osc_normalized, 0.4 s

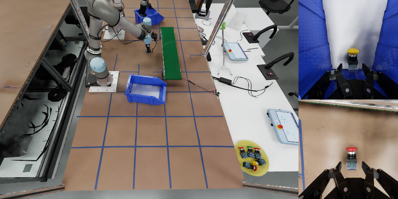R 400 37 33, 0 0 -100, 12 -99 0, 70. L 331 561 60, -15 -9 -98, 51 -86 1, 70. Camera 408 -1133 1016, 1 49 -87, 100 -1 0

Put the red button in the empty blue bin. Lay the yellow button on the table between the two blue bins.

[0.001, -0.004, -0.007, 0.002, -0.002, -0.001, 0.34, -0.006, -0.005, -0.037, 0.000, 0.000, 0.000, 0.33]
